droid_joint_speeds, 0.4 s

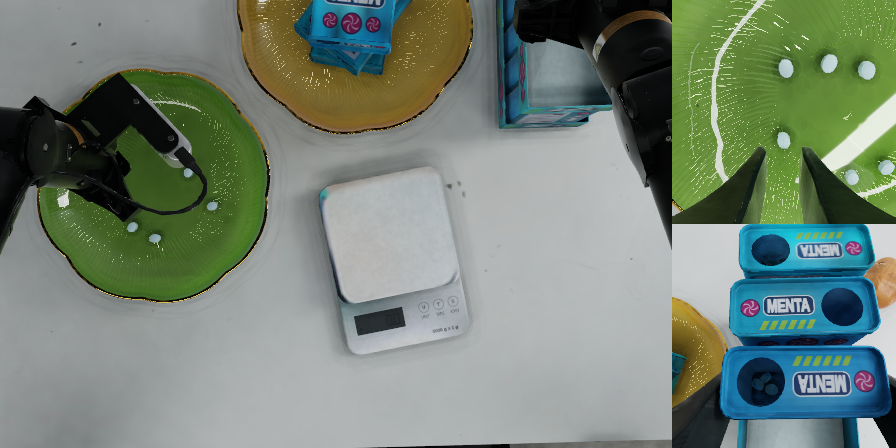R joints 11 104 -83 -15 34 20, 492 -237 181, 63 -3 -77, -1 -100 4, 80. L joints -9 112 -74 -4 56 42, 362 222 48, 1 -3 -100, -76 -65 1, 19. Camera 288 -29 805, 0 2 -100, -4 -100 -2

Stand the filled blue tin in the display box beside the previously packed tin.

[0.00, 0.00, 0.00, 0.00, 0.00, 0.00, 0.00, 0.00, 0.00, 0.00, 0.00, 0.00, 0.00, 0.80]
